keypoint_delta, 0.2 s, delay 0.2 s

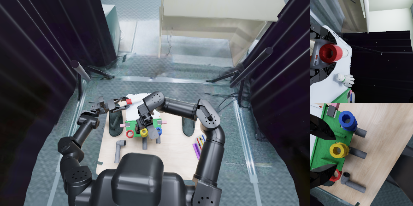R -58 987 289, -7 99 -8, -89 -10 -44, 59. L -179 1041 512, 95 7 30, 30 0 -95, 43. Camera 1233, 1 90 44, 100 -1 0

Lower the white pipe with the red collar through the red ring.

R511489515485503453465484493 L501499500487500542512500460
